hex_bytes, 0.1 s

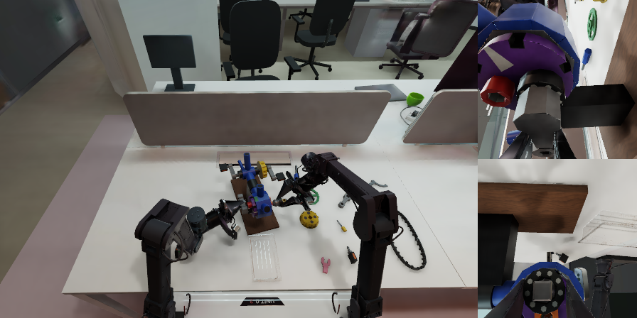R 162 761 475, -69 70 -18, 27 2 -96, 35. L 14 765 468, 85 1 53, -3 100 3, 17. Camera 890, 0 74 67, 100 0 0

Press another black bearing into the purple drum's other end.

7F27FF81080280180BFFF800800800800800800FFF
